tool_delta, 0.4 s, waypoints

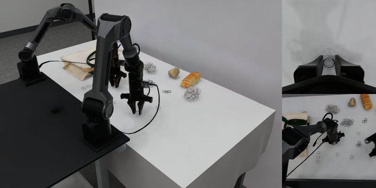R -18 699 997, 5 100 -3, -95 5 31, 21. L -141 707 1257, 1 100 -1, -86 2 51, 21. Camera 727, 0 52 85, 100 0 0

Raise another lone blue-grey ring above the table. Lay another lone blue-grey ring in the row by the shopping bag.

R453606404443498518490 L555571409499500500489
